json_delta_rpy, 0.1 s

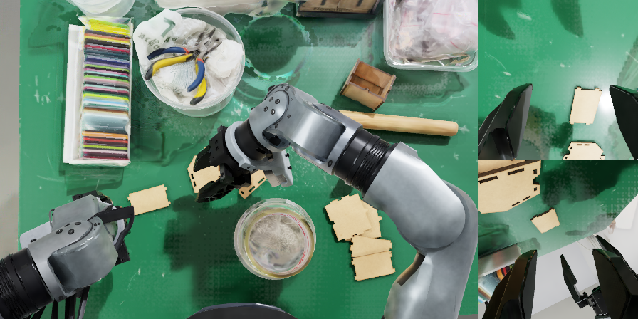R 244 64 76, -35 63 -69, -91 -7 41, 42. L 185 186 54, 3 9 -100, 94 33 6, 63. Camera 162 12 742, 16 0 -99, -2 -100 0

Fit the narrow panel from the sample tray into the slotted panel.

{"right": {"position": {"x": -2.6, "y": 8.7, "z": -3.9}, "rotation": {"roll": -1.5, "pitch": -3.4, "yaw": 2.2}, "grip": 0.53}, "left": {"grip": 0.78}}
